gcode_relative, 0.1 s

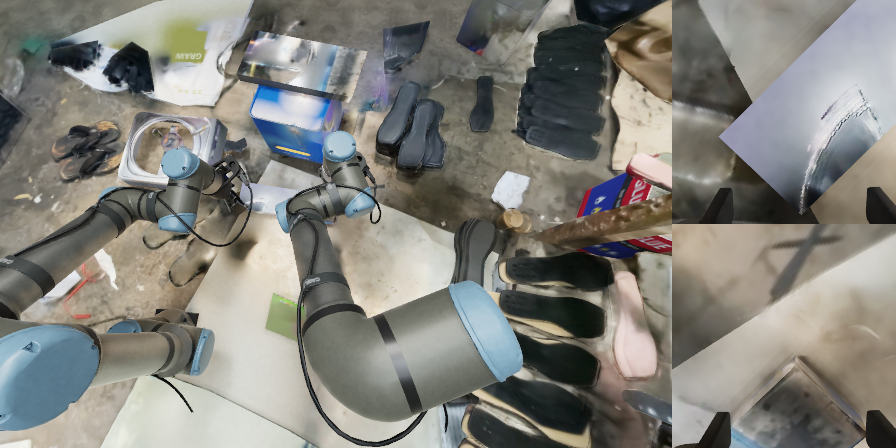R 489 -174 76, -6 7 -100, -76 -65 0, 87. L 457 142 78, 8 -9 -99, -74 -67 0, 87. Camera 190 -261 980, 22 8 -97, 11 -99 -5

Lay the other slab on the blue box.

T1 G91 G1 X-0.4 Y0.4 Z-1.1 A0.0 B0.0 C0.0 S87.5
T2 G91 G1 X-0.3 Y0.0 Z-0.3 A0.0 B0.0 C0.0 S87.1
